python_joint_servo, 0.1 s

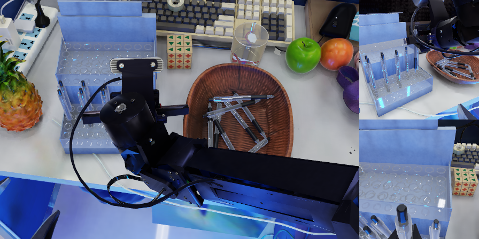R joints 52 111 74 15 40 20, 423 45 176, 93 16 -33, 14 -99 -9, 9. L joints -19 3 1 2 15 2, 216 185 185, 83 -55 -2, -55 -83 -1, 88. Camera -3 -1 724, 55 -5 -83, -4 -100 4
right.servo_j([0.907, 1.937, 1.289, 0.261, 0.697, 0.341])
right.gripper.move(0.009)
left.servo_j([-0.328, 0.055, 0.019, 0.040, 0.267, 0.029])
left.gripper.move(0.088)

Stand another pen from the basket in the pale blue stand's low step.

right.servo_j([0.915, 1.977, 1.288, 0.387, 0.727, 0.212])
right.gripper.move(0.000)
